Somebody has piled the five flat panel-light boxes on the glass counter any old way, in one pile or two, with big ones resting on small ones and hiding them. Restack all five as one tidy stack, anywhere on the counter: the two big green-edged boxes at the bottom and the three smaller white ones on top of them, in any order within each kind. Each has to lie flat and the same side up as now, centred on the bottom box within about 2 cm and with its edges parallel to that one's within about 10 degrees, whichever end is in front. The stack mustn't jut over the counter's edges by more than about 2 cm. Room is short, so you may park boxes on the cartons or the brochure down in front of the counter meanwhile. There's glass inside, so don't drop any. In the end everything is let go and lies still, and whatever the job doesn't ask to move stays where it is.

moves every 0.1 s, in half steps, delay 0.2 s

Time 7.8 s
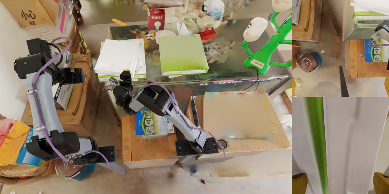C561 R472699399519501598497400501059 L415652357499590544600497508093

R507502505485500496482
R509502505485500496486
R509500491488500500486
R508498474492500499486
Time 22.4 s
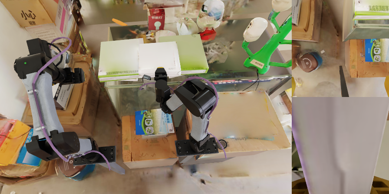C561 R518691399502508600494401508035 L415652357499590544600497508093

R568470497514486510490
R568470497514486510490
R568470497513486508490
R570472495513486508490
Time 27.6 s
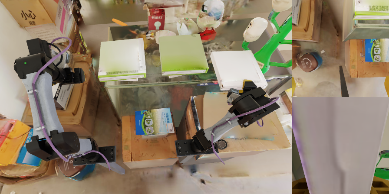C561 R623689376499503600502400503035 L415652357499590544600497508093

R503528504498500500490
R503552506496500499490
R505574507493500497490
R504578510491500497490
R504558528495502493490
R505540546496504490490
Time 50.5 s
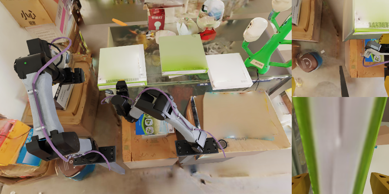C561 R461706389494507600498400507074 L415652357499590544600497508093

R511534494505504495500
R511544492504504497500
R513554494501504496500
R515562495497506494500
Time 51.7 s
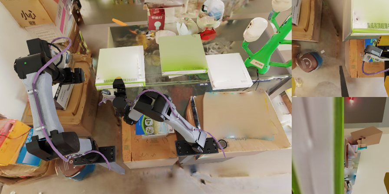C561 R459700385491498600502400498093 L415652357499590544600497508093

R527570492492504491500
R528568496492506491500
R528564498495506493500
R528564498495506493500
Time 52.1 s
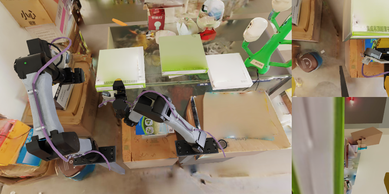C561 R459701383491498600501400498093 L415652357499590544600497508093

R528564498495506493500
R526564498492506491500
R526566498492506491500
R524562498492506491500
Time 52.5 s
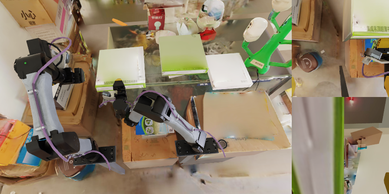C561 R459701383491498600502400498093 L415652357499590544600497508093

R518550501495506495500
R514538502495506493500
R512532500495504493500
R508522501495502493500
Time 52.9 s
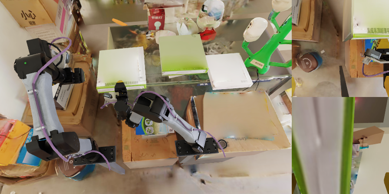C561 R460705383491498600502400499093 L415652357499590544600497508093

R504516501497502492500
R502512500497502492500
R500510500497500492500
R498508500499500494500
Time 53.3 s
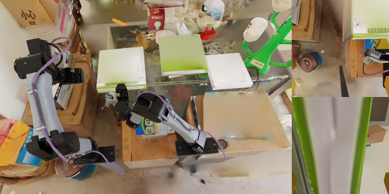C561 R462707383493500600501400500093 L415652357499590544600497508093

R498504500
hold
hold
R498496502
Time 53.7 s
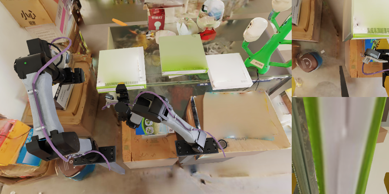C561 R462709383493501600499400501093 L415652357499590544600497508093

R498496502
R498496500
R496496501
R498496500
R498496500
hold
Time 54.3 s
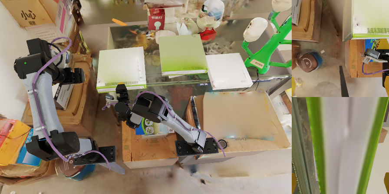C561 R462709383493501600498400501093 L415652357499590544600497508093

R490498514500500500500
R482502527498500498500
R482500539
R491502544498500498500
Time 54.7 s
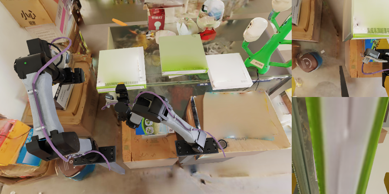C561 R461709383493500600498400500093 L415652357499590544600497508093

R497504533
R497506517500498498500
R492504503500496498494
R490500502500496500494
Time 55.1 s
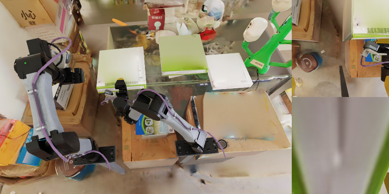C561 R461708389496500600499400500093 L415652357499590544600497508093

R490494502500496502494
R490492502
R490492502500496502460
R490492502500496500460
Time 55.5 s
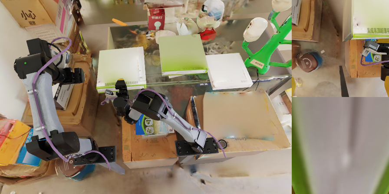C561 R461708389497501600498400501085 L415652357499590544600497508093

R490492502500496500460
R490492500500496502460
R490492500500496500460
R490494502500496500460
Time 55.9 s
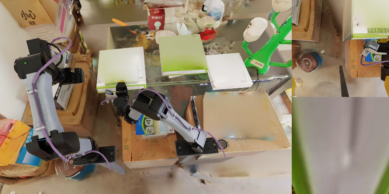C561 R461708389497501600498400501048 L415652357499590544600497508093

R492476501
R492456501502496498490
R494436499
R494416499504496501490
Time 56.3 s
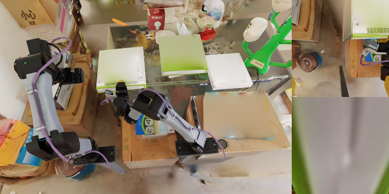C561 R461708389497501600498400501048 L415652357499590544600497508093

R494420499505496503490
R496428499508496509490
R498434498508496513490
R498436498508496513490
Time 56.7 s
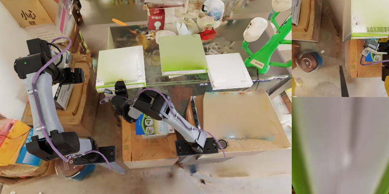C561 R460706390497503600493400503048 L415652357499590544600497508093

R498436498508496513490
R498434498508496513490
R498438498508496515490
R498442500509500517490
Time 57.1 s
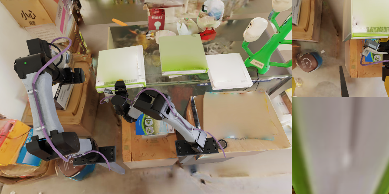C561 R460706390496503600491400503048 L415652357499590544600497508093

R500446500509502521490
R504450501509506521490
R507456503509506521490
R509464503507506519490
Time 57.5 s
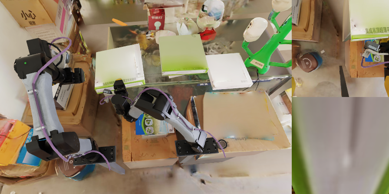C561 R459703389492504600489401503048 L415652357499590544600497508093

R509472503507506517490
R506480501504506514490
R504488501504504512490
R502492500503502508490
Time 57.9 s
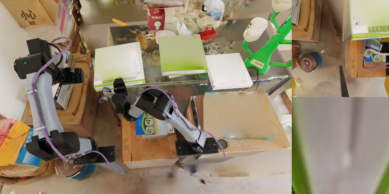C561 R459700389493501600493400501048 L415652357499590544600497508093

R498496500
R496500501
R494504501
R494506501
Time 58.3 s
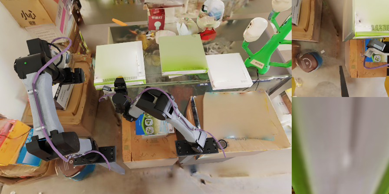C561 R461698390495499600498400499048 L415652357499590544600497508093

R494506501
R494506501
R496506501
R496506501
R496506501
R502486502
R511466502499496496490
R542440507502494498490
R572418509502492498490
R593422513
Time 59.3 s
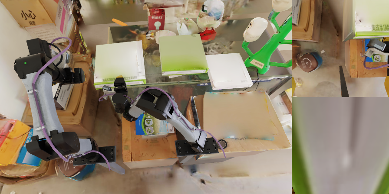C561 R461696389495499600498400499048 L415652357499590544600497508093

R596438517
R581464513
R574494506494492491490
R572510505494488489490
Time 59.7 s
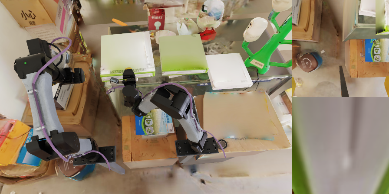C561 R475681392496496600502400496048 L415652357499590544600497508093

R571516503492486491490
R576514506493488493490
R580508507493490495490
R578504506495490497490
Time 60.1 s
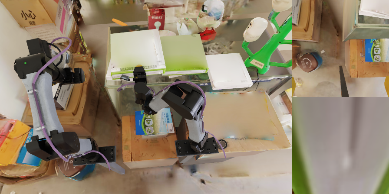C561 R487680394495497600500400497047 L415652357499590544600497508093

R578502506496490499490
R578500504496490499490
R573500502496488499490
R573498502498488500490
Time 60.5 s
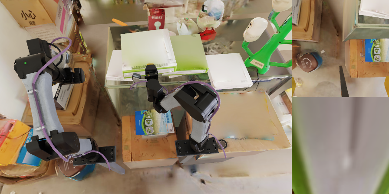C561 R503680397494501600498400501047 L415652357499590544600497508093

R574498504500488502490
R571498503502488502490
R571498503504488501490
R571494501507488503490
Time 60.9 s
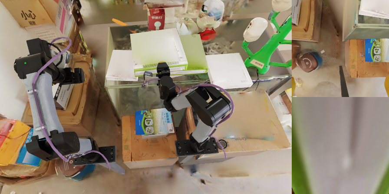C561 R518680399493504600498400504047 L415652357499590544600497508093

R569488501507488503490
R563486500509492505490
R550484498511494504490
R538486496511496504490
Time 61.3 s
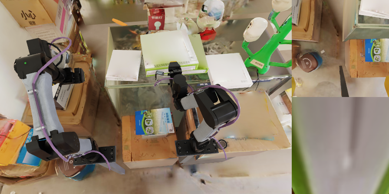C561 R533682401493507600497400506047 L415652357499590544600497508093

R519484493511494504490
R515478494513496504490
R515476495515496504490
R519476495515498504490
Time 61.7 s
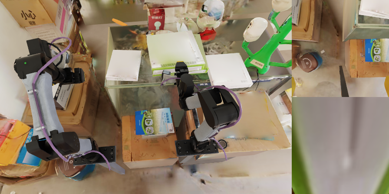C561 R540684402495509599498400508047 L415652357499590544600497508093

R523476494515500504490
R519476495515502504490
R517474495515500504490
R515474495515500504490
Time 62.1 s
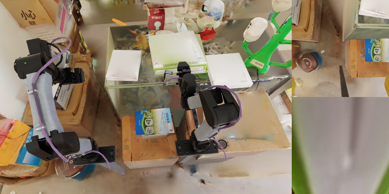C561 R543684402495509599498400509047 L415652357499590544600497508093

R517474495515500504490
R511476494515500504490
R505474493515498504490
R501476492514498502490
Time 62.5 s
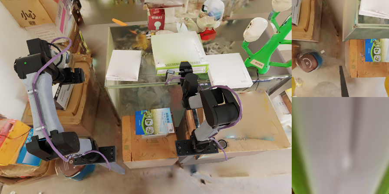C561 R546684402496509600498400509047 L415652357499590544600497508093

R499474492514498502490
R501474492514498502490
R501474492514498502490
R501472494516498501490
